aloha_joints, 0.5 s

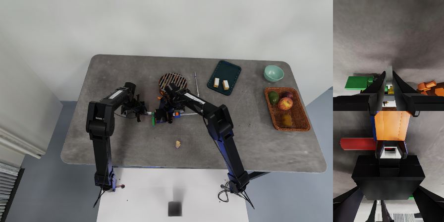R joints 35 135 110 -44 -28 125, 381 69 28, -5 51 -86, -99 -10 0, 76. L joints -9 119 82 -42 30 -107, 395 150 25, 5 -50 -86, 100 8 1, 9. Camera -126 47 979, 49 -1 -87, 1 -100 2
[-0.164, 2.083, 1.430, -0.739, 0.523, -1.864, 0.10, 0.607, 2.353, 1.916, -0.775, -0.496, 2.178, 0.87]

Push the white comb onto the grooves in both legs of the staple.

[-0.164, 2.095, 1.436, -0.747, 0.531, -1.861, 0.00, 0.608, 2.360, 1.917, -0.771, -0.481, 2.174, 0.40]
